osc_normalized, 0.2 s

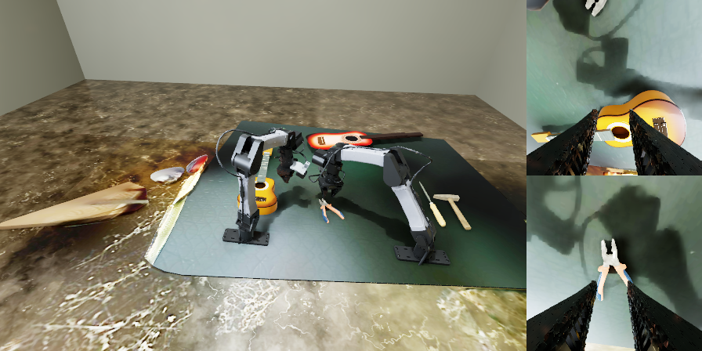R 247 7 77, 1 2 -100, 32 -95 -2, 43. L 273 203 142, 15 -9 -98, -93 34 -17, 44. Camera -812 170 914, 81 11 -57, 14 -99 0

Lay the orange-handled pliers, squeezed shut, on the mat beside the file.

[0.000, 0.000, 0.000, 0.008, -0.009, 0.000, 0.06, -0.005, 0.009, -0.002, 0.002, -0.001, 0.010, 0.06]
